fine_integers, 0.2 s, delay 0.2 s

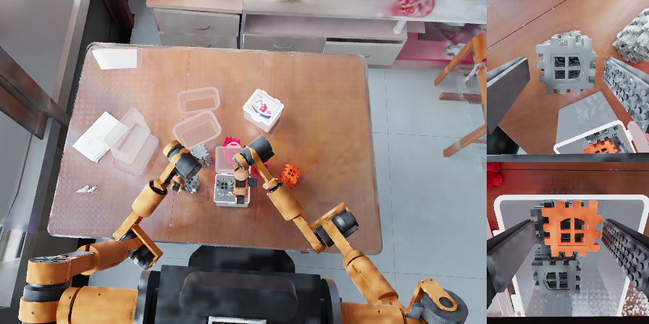R 374 17 67, 0 0 -100, -100 -2 0, 61. L 392 199 98, 0 0 -100, 88 -47 0, 67. Camera 68 -2 1376, 30 1 -95, 6 -100 1
37384,1739,6698,-22402,22001,59,6107,39234,19948,9766,26882,16211,44,6680

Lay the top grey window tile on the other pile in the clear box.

37378,1700,8486,-22430,22021,71,6233,39250,19929,9697,26891,16217,50,5868
